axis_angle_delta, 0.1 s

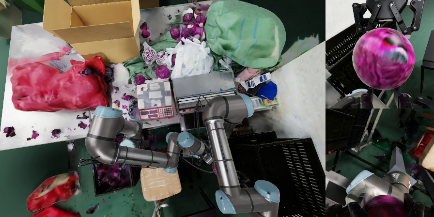R -128 -385 342, 40 8 -91, -57 80 -18, 71. L -47 -322 321, -39 -69 -61, -70 65 -29, 40. Camera 72 -4 1198, 22 1 -98, 2 -100 -1

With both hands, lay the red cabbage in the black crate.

right position: -0.7 -2.1 -0.1; rotation: -0.07 0.47 0.88 3.0; gripper: 7.0
left position: -1.1 -2.0 -0.1; rotation: -0.21 0.51 0.83 3.2; gripper: 4.0
